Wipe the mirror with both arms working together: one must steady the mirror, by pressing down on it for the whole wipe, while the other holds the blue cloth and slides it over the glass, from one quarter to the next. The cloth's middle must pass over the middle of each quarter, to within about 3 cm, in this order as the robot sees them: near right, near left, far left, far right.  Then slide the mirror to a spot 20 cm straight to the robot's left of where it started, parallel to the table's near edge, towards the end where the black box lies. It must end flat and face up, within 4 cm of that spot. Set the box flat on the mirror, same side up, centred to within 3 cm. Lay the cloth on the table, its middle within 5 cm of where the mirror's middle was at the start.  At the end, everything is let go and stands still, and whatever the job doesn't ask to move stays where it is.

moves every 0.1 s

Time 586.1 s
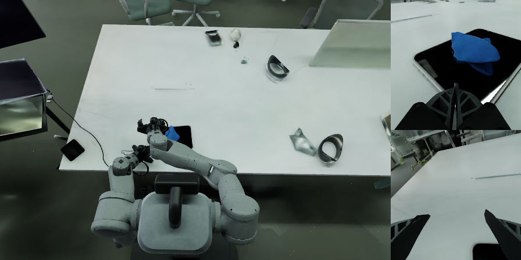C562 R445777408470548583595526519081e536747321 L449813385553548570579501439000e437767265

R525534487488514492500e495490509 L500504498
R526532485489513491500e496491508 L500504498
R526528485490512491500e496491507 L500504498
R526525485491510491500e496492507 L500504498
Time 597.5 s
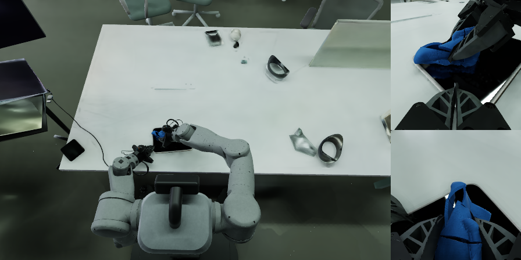C562 R454811400435571529543502590035e552725335 L449813385553548570579501439000e437767265

R520503528 L500504498
R537503514501502498490 L500504498
R543503506 L500504498
R540503503 L500504498
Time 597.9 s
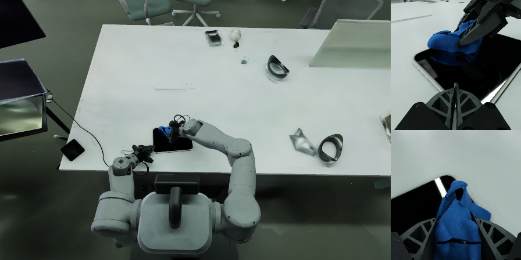C562 R466811406436571531544501590035e555724335 L449813385553548570579501439000e437767265

R539503502 L500504498
R540502503 L500504498
R540502502 L500504498
R540502503 L500504498
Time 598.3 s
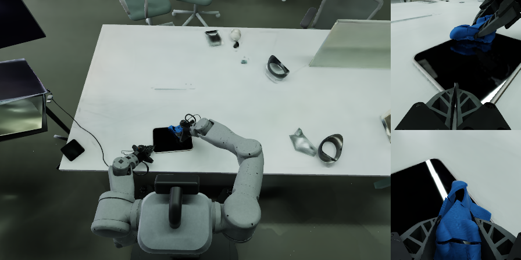C562 R480811407436571531544501590035e564722333 L449813385553548570579501439000e437767265

R524493501 L500504498
R510484501 L500504498
R510475498 L500497498
R519470499 L500491498
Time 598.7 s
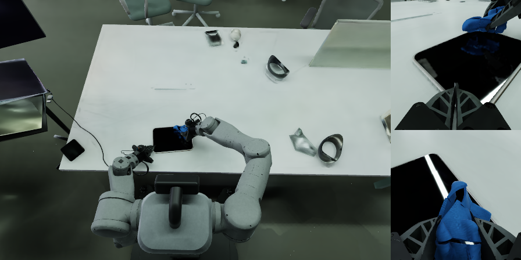C562 R488807406438572530544501590035e571718332 L449813385553549569579500439000e437767264

R533475496 L504479498
R539482492 L509468500
R525490495 L508476501
R505492500 L505489501
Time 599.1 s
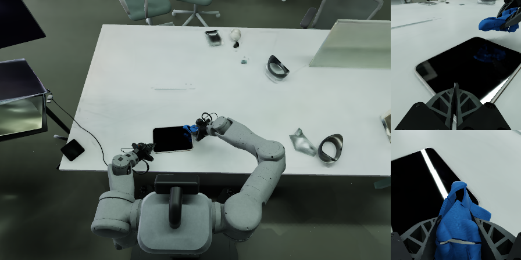C562 R501803404438573530545501589035e581713328 L451805384553550569579500439000e438767263

R495493501 L502497500
R497493503 L502497500
R497494503 L502496500
R497494503 L502496500
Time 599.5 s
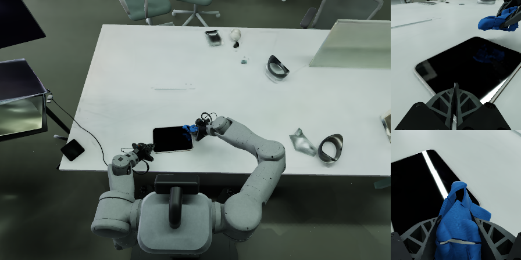C562 R500802404438572530545501589035e581713328 L451805384553550569579500439000e438767263

R498496502 L502497501
R498497501 L501498501
R498498500
hold
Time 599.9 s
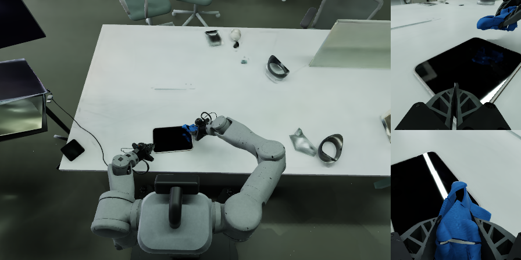C562 R500801404437572531544500590035e581713328 L451805384553549569579500439000e438767263

hold
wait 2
R505500499 L511499500499506502540
R509500497 L521499501499512505540
R517501494 L535500503498521509540
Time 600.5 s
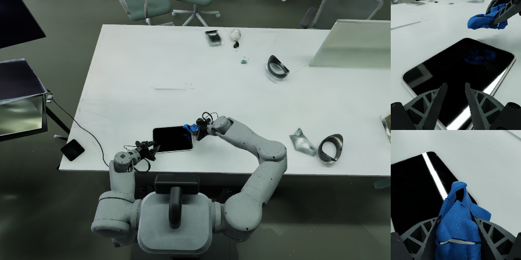C562 R502801403437571531544500590035e583713327 L458805384559552561571503429036e435767267

R522502491 L546501503497528512540
R527503490 L550498505497530513539
R527502490 L549498506497530513524
R528502489 L549497506497531513509
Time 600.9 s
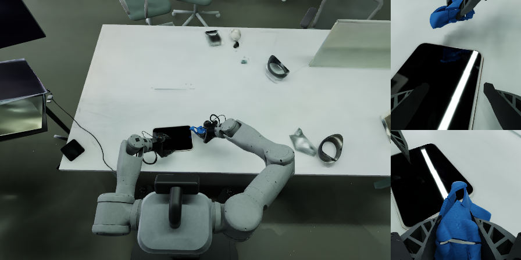C562 R512801400437571531544500590035e589711322 L479805384569566529533506406081e428764286

R528502489 L549496507498531513500
R528502489 L549495509498530513500e505472572
R528502489 L551495509498530513500e515464573
R527502490 L545501508498529513500
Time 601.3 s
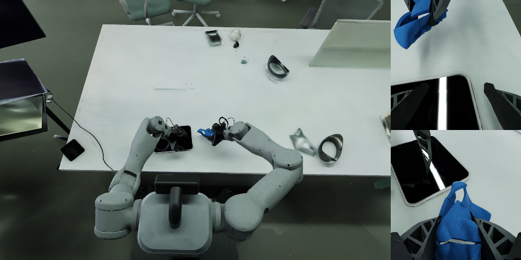C562 R524801396437571531544500590035e594709317 L500806385562579495489503401081e432754312

R525502491 L545505508498527511500
R518502493 L528515506499515506500
R514501494 L512521505500504503500
R503501496 L499522502e503493506
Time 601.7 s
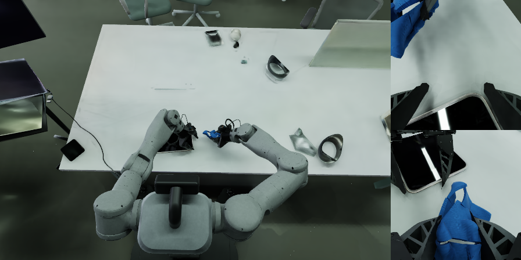C562 R530802394437572531544500590035e597709314 L509813387554583483470500404081e444744326

R495501498 L500513500e499494505
R486501499 L488505503
R482501500 L480503502
R476501500 L473502502
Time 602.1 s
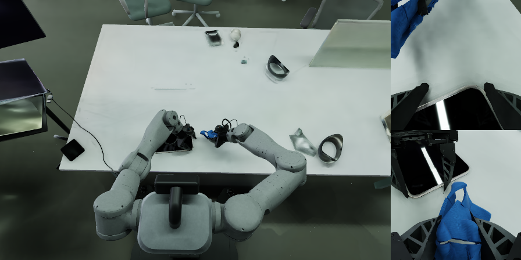C562 R525802394438572531545500590035e596709316 L505814387553583483470500405081e441743326

R472501500 L470502501
R469501499 L468502501
R469501499 L468502501
R470501499 L467503501e475496500
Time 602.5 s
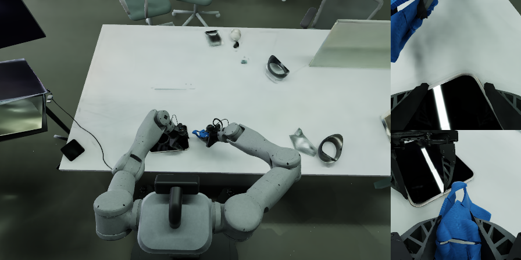C562 R513802395438572531544500590035e592710319 L495814387554582483470500405082e434744325

R470501499 L467504501e475494501
R470501499 L463504503
R469501499 L465502503
R470502499 L467502502
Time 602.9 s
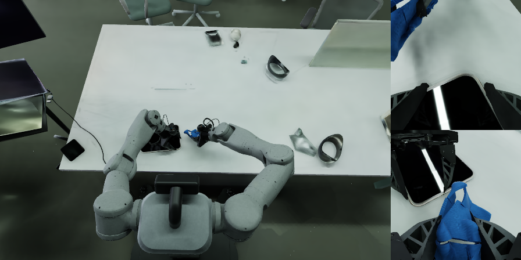C562 R501801395438572531544500590035e587712324 L482814388553583483470500405082e426742325

R470502499 L468502501
R471502500 L467503501
R471501501 L467503501e480491501
R471501501 L467503501e480489501
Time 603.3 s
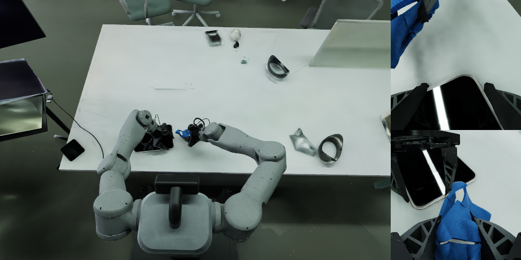C562 R489801395437572531544500590035e581714328 L472814387554582483470500405082e420740324

R471502500 L463503502
R472502501 L464502502
R473502501 L466501502
R476502501 L467501502
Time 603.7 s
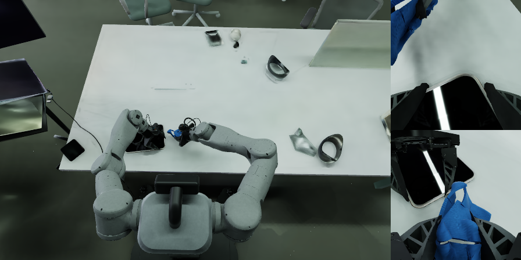C562 R477801395437572531544500590035e574716331 L459815388553583483469500405082e415738324

R480502500 L467501502
R486502501 L478486502e482488500
R490502501 L489471501e476485497
R496510500 L478468503502489499500
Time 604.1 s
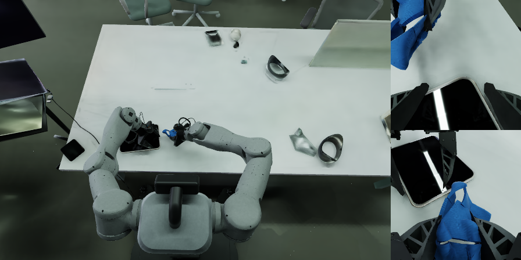C562 R471802395437571531544500590035e569717333 L453807388555582485473500404082e408734322

R499518500 L463473502502478496500
R502523499 L447487499500471496500
R502524498 L446494497500470496500
R502521498 L446498496500470496500e461490455
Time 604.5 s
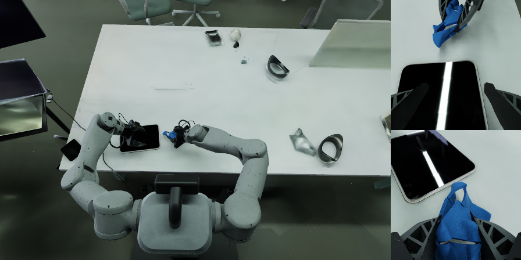C562 R471809396437571531544500590035e567721333 L436799390562577511513503401082e391732306

R501518498 L446498495500470496500e466487456
R501511499 L446499495499470496500
R501505498 L447498495499470496500
R501502499 L456501494499476497500
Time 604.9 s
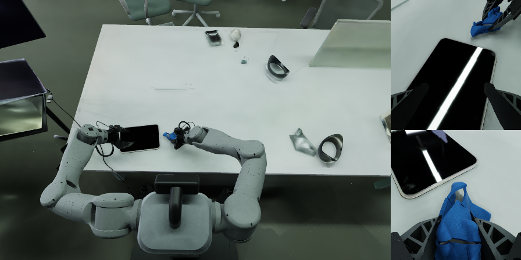C562 R471812396437571531544500590035e565722333 L416796390558572537553502415082e381727290

R501502499 L466502494499482498500
R501502499 L482503495499491499500
R501502499 L492503496
R501502499 L498501498
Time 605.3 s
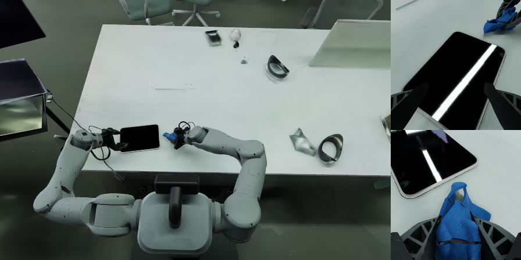C562 R471812396437572531544500590035e565722333 L410797389555572543562500422082e378725285

R501502499 L498500499
L498501499
L498501500
hold
R500501500500500500540 L482501497499492501500
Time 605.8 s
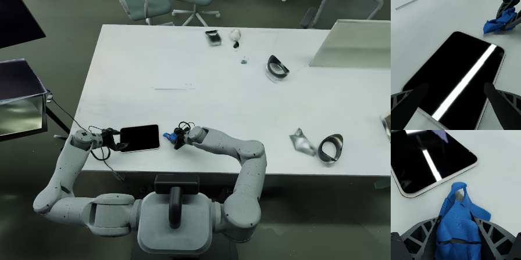C562 R471812395437572531544500590040e565723333 L409797389554571545564500423082e378724284

R500502500500500500540 L466502494498486501500
R500502500500500499538 L451505487497481501500
R500501500500500500518 L444507484496478501500
R500500500500500500506 L439507481495476502500
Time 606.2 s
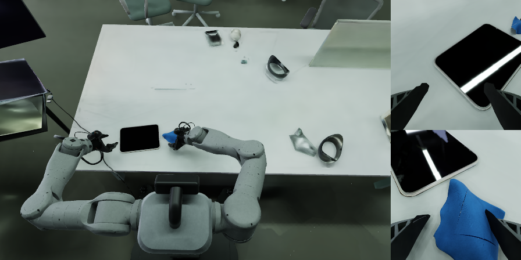C562 R471813395437572531544500590081e566722332 L389797386539572557583499445082e374715278

L438506481495475502500
R506489497 L437505480495475502500e493467491
R512478494 L438506479495476502500e495468497
R508481497 L463508483495486502500
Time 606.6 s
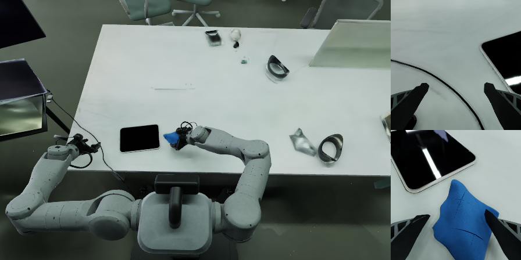C562 R475809394438572531544500590081e571720331 L366796381517575564597498476082e372704274

R511475495 L460511481494485502500
R519467490 L445504483496478501500
R531464493 L434503481497473501500
R534469491 L436502482497473500500
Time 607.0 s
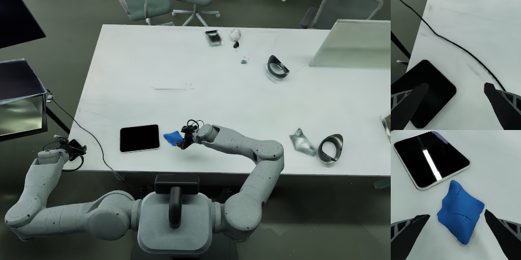C562 R485798391438572531545500589081e581713328 L344798374496579561600499507082e372706269

R534478492 L451500488498479500500
R529484493 L463498493499485501500e502510498
R515491496 L482500496500493500500e502508498
R504496499 L494499500
